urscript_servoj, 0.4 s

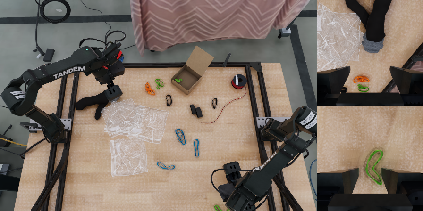R joints 52 103 55 -43 0 37, -222 -282 16, 0 0 -100, -97 -25 0, 41. L joints 40 89 70 -62 0 13, 195 224 143, 11 -12 -99, 89 45 4, 79. Camera -276 23 1043, 38 0 -92, -1 -100 0
servoj([0.9050, 1.7897, 0.9600, -0.7486, 0.0027, 0.6433]) # right
rq_move(124) # right
servoj([0.6961, 1.5521, 1.2272, -1.0745, -0.0002, 0.2229]) # left
rq_move(3) # left

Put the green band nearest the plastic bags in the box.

servoj([0.9063, 1.7891, 0.9563, -0.7466, 0.0027, 0.6387]) # right
rq_move(255) # right
rq_move(0) # left
